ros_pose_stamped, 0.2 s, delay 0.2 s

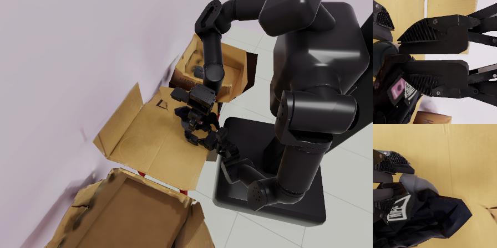R 301 33 164, 11 -6 -99, -32 -95 2, 9. L 325 18 115, 89 -44 -10, -44 -90 0, 58. Camera 231 543 1031, 11 -51 -86, -98 -21 0
right_pose: {position: {x: 0.3008, y: 0.0331, z: 0.1639}, orientation: {x: 0.985, y: -0.161, z: 0.061, w: 0.020}}
right_gripper: {position: 0.0091}
left_pose: {position: {x: 0.3248, y: 0.0176, z: 0.1152}, orientation: {x: 0.721, y: -0.170, z: 0.654, w: 0.151}}
left_gripper: {position: 0.0581}

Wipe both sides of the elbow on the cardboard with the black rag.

right_pose: {position: {x: 0.3403, y: 0.0097, z: 0.1611}, orientation: {x: 0.985, y: -0.162, z: 0.058, w: 0.025}}
right_gripper: {position: 0.0000}
left_pose: {position: {x: 0.3249, y: 0.0177, z: 0.1152}, orientation: {x: 0.721, y: -0.170, z: 0.654, w: 0.151}}
left_gripper: {position: 0.0169}
